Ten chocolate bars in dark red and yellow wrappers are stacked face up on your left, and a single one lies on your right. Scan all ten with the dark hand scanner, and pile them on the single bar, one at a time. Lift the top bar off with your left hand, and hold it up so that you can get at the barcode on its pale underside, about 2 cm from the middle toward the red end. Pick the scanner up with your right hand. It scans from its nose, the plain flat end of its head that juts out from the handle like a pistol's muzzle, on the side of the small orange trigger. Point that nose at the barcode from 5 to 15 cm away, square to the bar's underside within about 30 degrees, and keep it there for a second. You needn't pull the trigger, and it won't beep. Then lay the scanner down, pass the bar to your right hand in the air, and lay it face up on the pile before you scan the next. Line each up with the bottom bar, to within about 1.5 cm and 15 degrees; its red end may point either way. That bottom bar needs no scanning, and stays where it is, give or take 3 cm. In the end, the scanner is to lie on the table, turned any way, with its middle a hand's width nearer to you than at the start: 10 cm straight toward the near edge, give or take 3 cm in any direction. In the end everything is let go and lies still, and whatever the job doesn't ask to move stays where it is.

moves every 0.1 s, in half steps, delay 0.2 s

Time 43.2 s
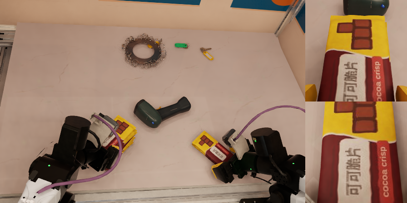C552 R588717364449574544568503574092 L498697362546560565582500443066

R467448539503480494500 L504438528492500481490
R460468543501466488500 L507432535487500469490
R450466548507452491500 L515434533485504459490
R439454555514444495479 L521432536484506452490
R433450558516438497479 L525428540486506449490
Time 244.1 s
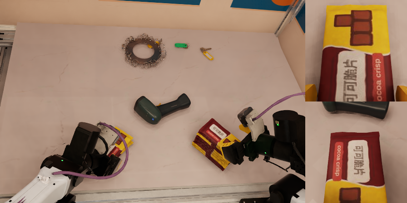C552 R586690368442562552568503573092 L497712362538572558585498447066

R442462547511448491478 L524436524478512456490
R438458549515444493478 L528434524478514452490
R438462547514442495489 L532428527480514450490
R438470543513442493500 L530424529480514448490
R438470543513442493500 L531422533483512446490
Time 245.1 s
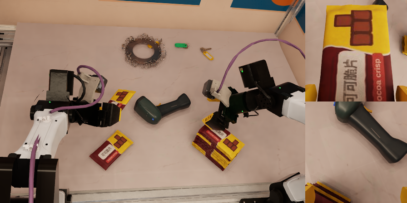C552 R569689390438576522521489597071 L499687381568557546573447457066

R455510512493444483500 L521420538479508442490
R455514508492442481500 L520420542479508442490
R456520502490442481500 L518424544484508448490
R458522498488444481500 L517434540488508455490
R473518482487458485500 L512448525495508465490
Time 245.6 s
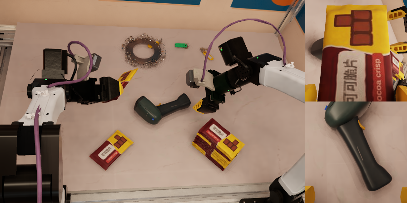C552 R560691402443582508490483598071 L501676391582541541554422468066

R480522476485462485500 L509462513498508476490
R484522473485464485500 L506472504501508484490
R481524482485466485500 L504476502503508488490
R486524479485472487500 L502480502505508490490
R495526469483478487500 L502482502505508492490
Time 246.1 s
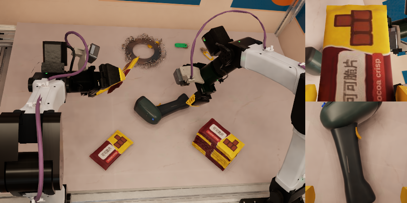C552 R554693407448586497466482592071 L503671395587531539543414473066

R499524468483482487500 L502486500504506494490
R499524470485484487500 L502490498504504496490
R498526472485484487500 L502496496
R500528472485486487500
R500526474485486487500
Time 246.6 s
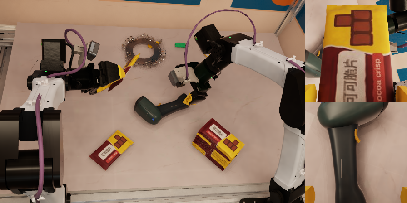C552 R552696409452587492455483588071 L503669395589527537539413470066

R502520472485490487500
R503514470485492489500 L500504498
R505510466485494489500 L500504498
R505510466485496491500 L500504498
R505510468485496491500 L500504498
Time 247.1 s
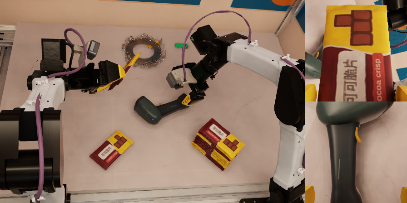C552 R551699410454588490451484586071 L504668395589527537539413469066

R505510468485496491500 L500504498
R505510470485498491500 L500504498
R506510474487498493500 L500504498
R510506481491500493500 L500504498
R509504489494500496500
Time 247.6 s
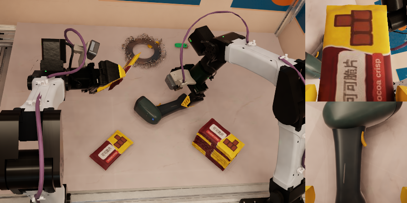C552 R550699407456589486449488585071 L504669395589527537539413470066

R504500496
hold
hold
hold
hold
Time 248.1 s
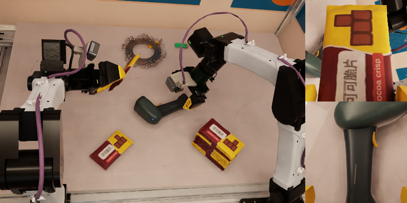C552 R552700405458589483449492585071 L504669395589527537539413470066

hold
R494520501
R490540503
R484560503
R482576502
R480580502
R479576506
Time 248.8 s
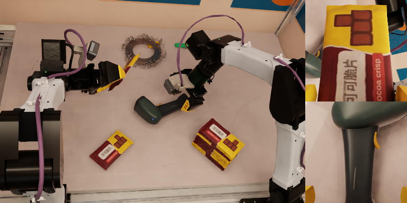C552 R551704405459589482448493585071 L503669395589527537539413470066

R481558508504504504500
R485546509504506504500
R489528507504506504500
R492518505504504504500
R494512501502504502494
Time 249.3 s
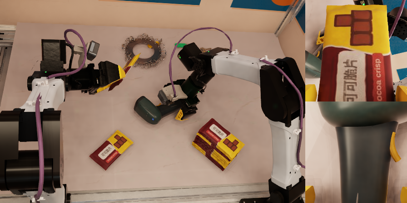C552 R548716405459589481447494585071 L503669395589527537539413470066

R496510500502504502494
R496510498
R498512498
R498506500
hold
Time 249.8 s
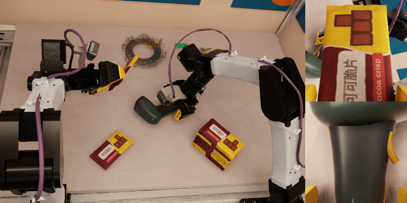C552 R548717405459589483448493585066 L503669395589527537539413470066

R498498502502500502494
R500500500500500500494
hold
hold
hold
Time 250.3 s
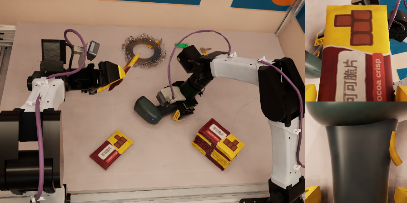C552 R548718406458589483449492586061 L503669395589527537539413470066

hold
R500498500500500500494
R500498500500500500494
hold
hold
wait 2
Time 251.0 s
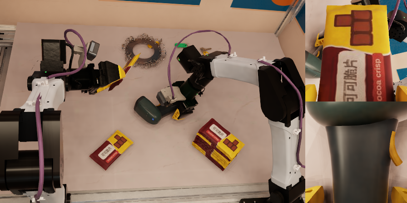C552 R548718406458589483449492586055 L503669395589527537539413470066

R500498500500500500460
R500498500500500500460
R500498498500500500463
R500498498500500500463
R500498498500500500463
R500482496
